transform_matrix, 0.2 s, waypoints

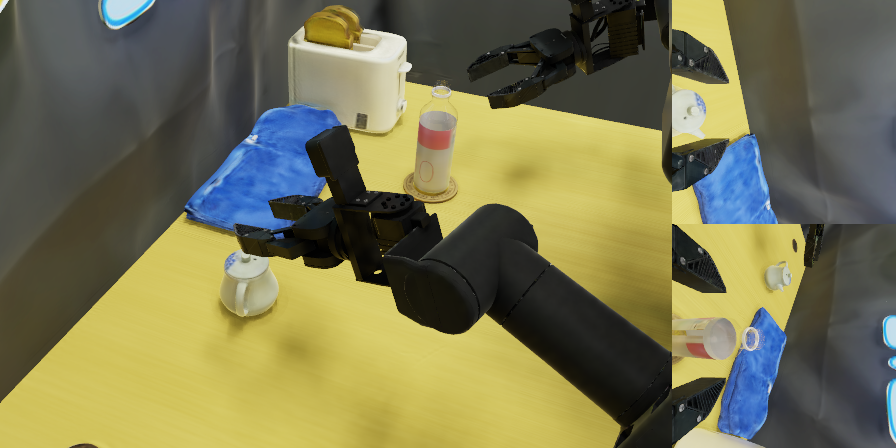R 290 -228 194, 78 52 -35, 56 -83 0, 86. L 477 181 167, 89 -28 -36, -31 -95 0, 61. Camera 134 762 711, 29 -72 -64, -93 -37 0
right matrix: 0.292 0.559 0.776 0.290 0.201 -0.829 0.522 -0.228 0.935 0.004 -0.354 0.194; gripper: 0.086
left matrix: 0.342 -0.305 0.889 0.477 -0.110 -0.952 -0.285 0.181 0.933 0.000 -0.359 0.167; gripper: 0.061

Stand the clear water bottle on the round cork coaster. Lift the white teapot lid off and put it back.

right matrix: 0.297 0.561 0.772 0.288 0.200 -0.828 0.524 -0.229 0.934 -0.001 -0.359 0.198; gripper: 0.087
left matrix: 0.345 -0.307 0.887 0.477 -0.112 -0.952 -0.286 0.183 0.932 -0.001 -0.363 0.167; gripper: 0.062
